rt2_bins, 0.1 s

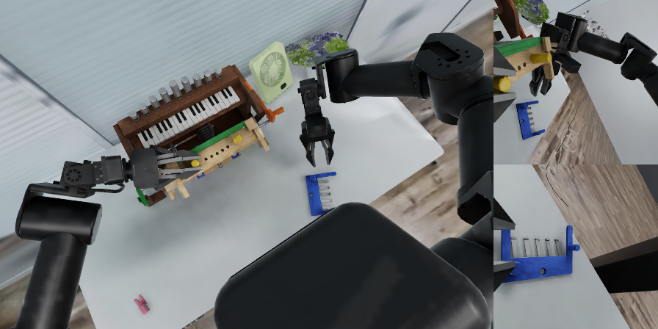R 267 -293 93, -72 14 -68, 44 85 -28, 33. L 375 32 301, -31 -91 -29, -86 40 -31, 17. Camera 163 28 848, 26 -16 -95, -52 -85 0

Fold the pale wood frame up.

0 128 128 128 128 128 128 174 132 128 130 128 133 128 255
